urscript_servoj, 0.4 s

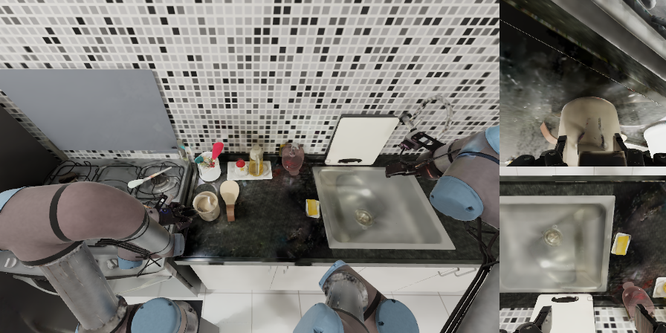R joints 45 -126 111 -95 -71 -41, 373 -397 451, 45 0 -89, 0 100 1, 87. L joints 98 -67 148 -201 -132 52, 413 342 96, 46 -61 -64, 81 59 2, 53. Camera -49 71 1006, 63 1 -78, 1 -100 0
servoj([0.7822, -2.1967, 1.9457, -1.6516, -1.2469, -0.7212]) # right
rq_move(1) # right
servoj([1.7074, -1.1676, 2.5881, -3.5091, -2.2967, 0.8999]) # left
rq_move(102) # left

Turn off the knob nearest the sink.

servoj([1.8577, -1.6296, 2.5590, -2.8667, -2.2908, 1.1362]) # left
rq_move(112) # left
